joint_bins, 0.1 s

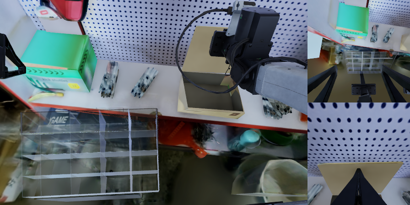R joints 2 93 56 15 8 3, 489 -239 209, 92 -11 -36, -12 -99 0, 0. L joints 13 78 98 -83 6 10, 279 275 312, 45 0 -89, 1 -100 1, 98. Camera 56 -3 550, 51 -4 -86, -5 -100 2

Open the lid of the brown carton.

128 128 128 128 128 128 0 128 128 128 128 128 128 255
